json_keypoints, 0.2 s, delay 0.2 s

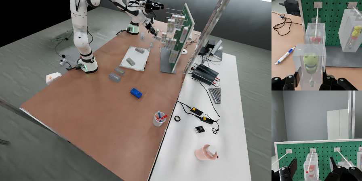R 503 104 545, 94 34 -1, 34 -94 0, 72. L 441 249 212, 73 27 -63, 34 -94 -1, 46. Camera 851 -1152 876, -24 55 -80, 88 47 6
{"right": {"points": [390.2, 63.6, 546.2, 487.7, 147.4, 545.5, 518.7, 60.6, 545.4]}, "left": {"points": [353.3, 216.5, 287.3, 452.0, 218.0, 211.5, 429.3, 279.9, 211.9]}}

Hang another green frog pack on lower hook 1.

{"right": {"points": [390.2, 63.6, 546.3, 487.7, 147.3, 545.6, 518.7, 60.8, 545.4]}, "left": {"points": [358.6, 212.4, 282.6, 450.7, 231.2, 206.9, 441.7, 256.5, 207.0]}}
